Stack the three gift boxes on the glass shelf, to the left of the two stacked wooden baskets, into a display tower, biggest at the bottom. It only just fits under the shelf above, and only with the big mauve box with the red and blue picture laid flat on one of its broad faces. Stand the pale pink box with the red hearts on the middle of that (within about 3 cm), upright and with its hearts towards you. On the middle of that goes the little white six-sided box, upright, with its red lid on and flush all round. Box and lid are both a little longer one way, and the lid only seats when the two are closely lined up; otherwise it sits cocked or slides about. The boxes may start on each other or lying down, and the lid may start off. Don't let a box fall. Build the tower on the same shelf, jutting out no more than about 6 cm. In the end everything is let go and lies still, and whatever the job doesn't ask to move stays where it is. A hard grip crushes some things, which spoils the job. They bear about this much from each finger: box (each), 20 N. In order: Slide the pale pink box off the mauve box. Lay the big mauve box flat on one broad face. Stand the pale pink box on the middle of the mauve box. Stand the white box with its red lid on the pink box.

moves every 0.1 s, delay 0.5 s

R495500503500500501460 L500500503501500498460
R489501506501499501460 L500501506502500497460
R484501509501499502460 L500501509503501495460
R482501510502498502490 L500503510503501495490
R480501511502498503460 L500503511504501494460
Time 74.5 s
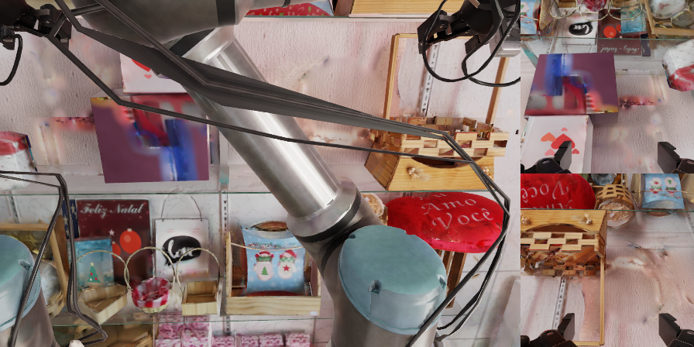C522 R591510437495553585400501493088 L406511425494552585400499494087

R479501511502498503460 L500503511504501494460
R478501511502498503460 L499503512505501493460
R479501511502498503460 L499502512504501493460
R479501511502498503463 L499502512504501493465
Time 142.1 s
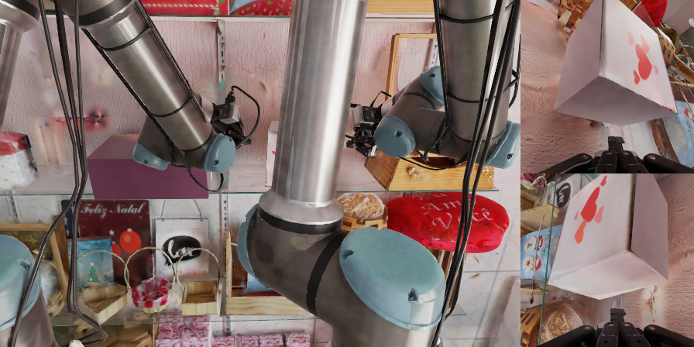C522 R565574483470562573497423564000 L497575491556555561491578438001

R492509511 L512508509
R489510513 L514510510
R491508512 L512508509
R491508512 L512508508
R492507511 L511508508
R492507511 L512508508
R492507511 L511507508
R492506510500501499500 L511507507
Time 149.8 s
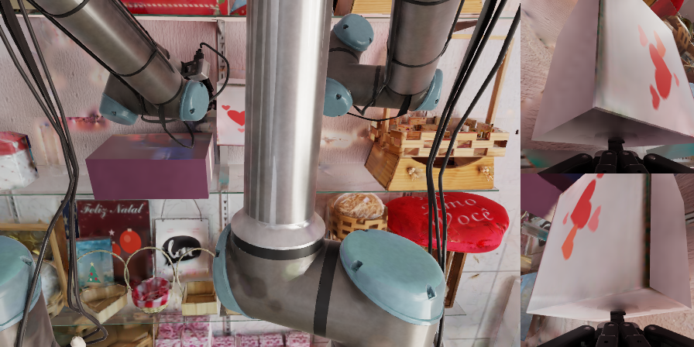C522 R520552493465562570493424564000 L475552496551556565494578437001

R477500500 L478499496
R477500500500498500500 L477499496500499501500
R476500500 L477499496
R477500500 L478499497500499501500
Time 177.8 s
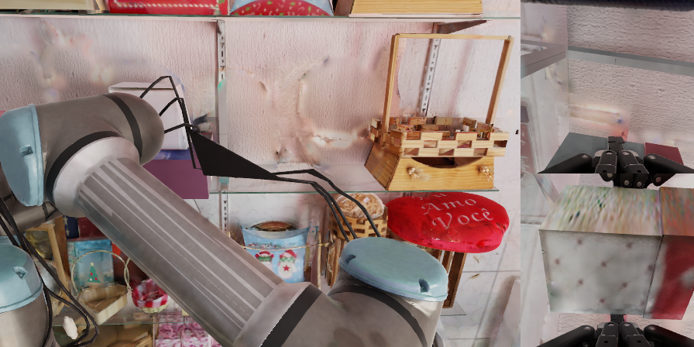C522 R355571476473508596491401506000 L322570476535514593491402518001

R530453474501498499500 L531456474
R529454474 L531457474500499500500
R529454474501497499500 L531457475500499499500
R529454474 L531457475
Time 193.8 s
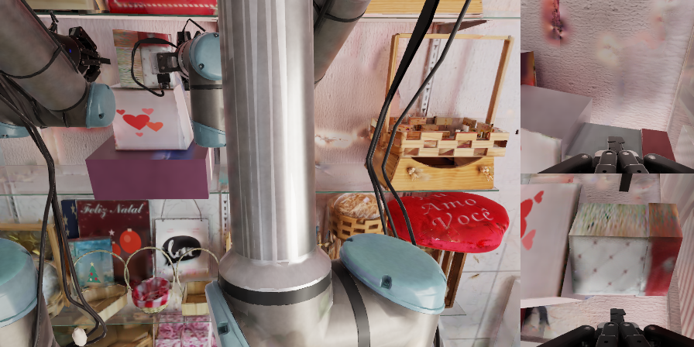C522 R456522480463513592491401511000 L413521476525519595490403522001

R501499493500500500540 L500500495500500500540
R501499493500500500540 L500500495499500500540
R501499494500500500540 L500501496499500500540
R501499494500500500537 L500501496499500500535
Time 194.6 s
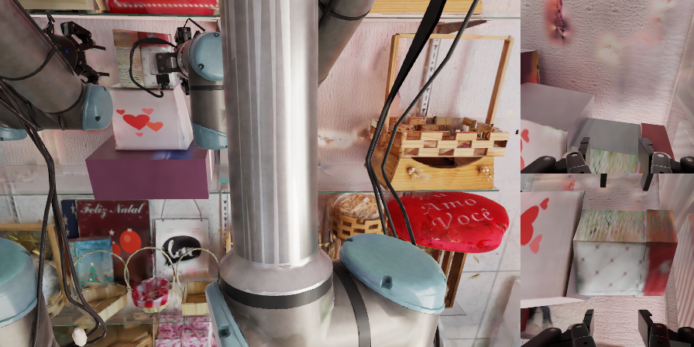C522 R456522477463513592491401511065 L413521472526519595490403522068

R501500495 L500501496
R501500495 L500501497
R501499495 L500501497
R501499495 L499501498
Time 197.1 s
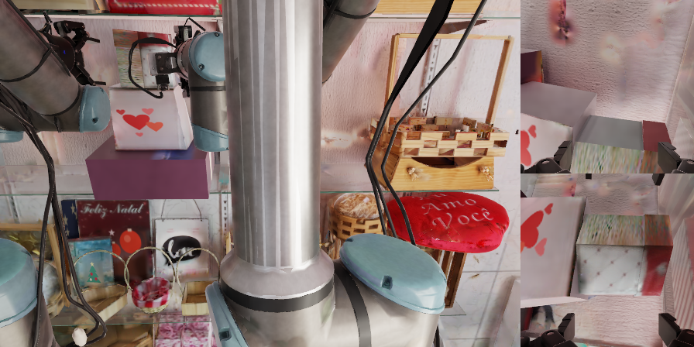C522 R457522474463513592491401511088 L413522470526520595490403523088

done
